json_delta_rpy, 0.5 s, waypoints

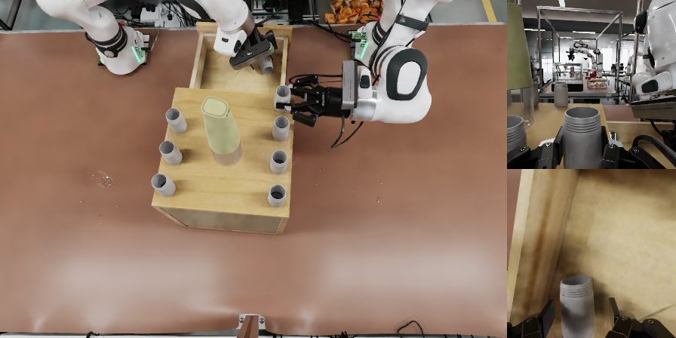R 202 48 247, -10 34 -93, 23 -91 -36, 64. L 424 93 378, -10 -99 -1, -99 10 1, 41. Camera 854 37 1046, -34 -2 -94, 0 100 -2

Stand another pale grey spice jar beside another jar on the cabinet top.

{"right": {"position": {"x": -6.9, "y": 15.6, "z": -11.0}, "rotation": {"roll": 1.3, "pitch": -0.3, "yaw": -0.3}, "grip": 0.72}, "left": {"position": {"x": -5.2, "y": 1.5, "z": -11.4}, "rotation": {"roll": 0.5, "pitch": 0.0, "yaw": 0.0}, "grip": 0.01}}
